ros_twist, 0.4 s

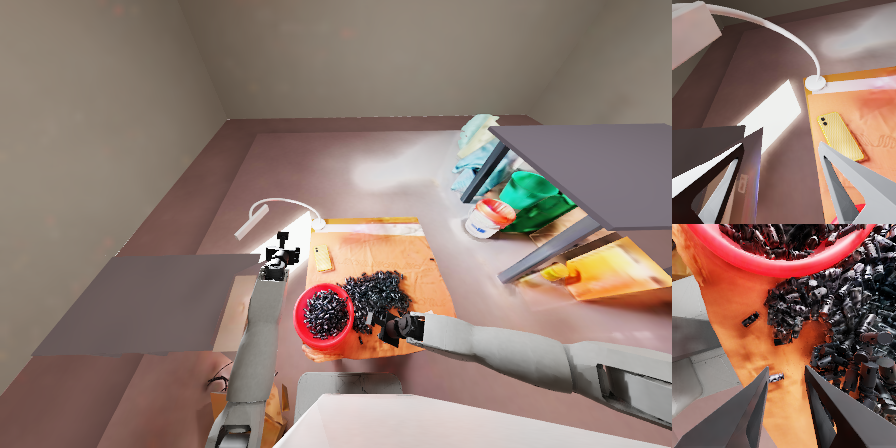R 316 -120 63, 13 31 -94, 94 -33 3, 41. L 607 289 224, 81 9 -58, 1 -99 -15, 89. Base. Camera 160 60 938, 64 1 -77, 0 -100 0

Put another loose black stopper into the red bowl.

right_twist: {linear: {x: 0.013, y: 0.014, z: -0.023}, angular: {x: 0.01, y: -0.01, z: 0.00}}
right_gripper: {position: 0.042}
left_twist: {linear: {x: 0.000, y: 0.000, z: 0.000}, angular: {x: 0.00, y: 0.00, z: 0.00}}
left_gripper: {position: 0.089}
cmd_vel: {linear: {x: 0.000, y: 0.000}, angular: {z: 0.000}}
